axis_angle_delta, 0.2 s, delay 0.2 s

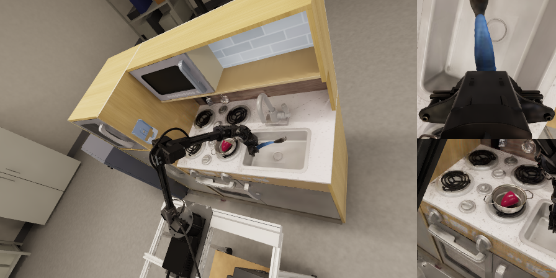R 344 -150 92, 10 -9 -99, -96 -28 -7, 22. Camera -13 -501 791, 40 60 -69, 28 -80 -53

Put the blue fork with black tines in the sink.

position: -0.3 -2.8 -4.2; rotation: 0.00 0.01 -1.00 11.5; gripper: 0.0
